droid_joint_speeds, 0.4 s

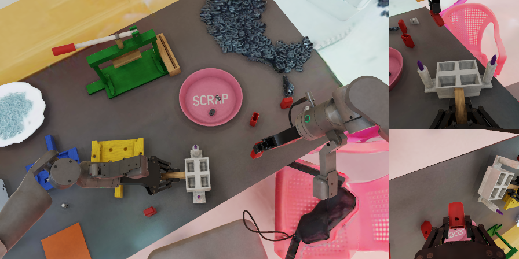R joints 6 74 -14 -116 -38 -59 43, 326 -228 107, 13 48 -87, -8 88 47, 25. L joints -71 41 107 -85 -53 -13 -47, 344 -15 49, -22 -86 -46, -96 26 -2, 15. Camera 168 -52 855, 32 -5 -95, -32 -95 -6

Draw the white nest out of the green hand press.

[0.04, -0.03, 0.00, -0.01, -1.13, -0.35, -1.02, 1.00, 0.07, -0.05, 0.01, 0.11, -0.03, -0.06, -0.04, 1.00]
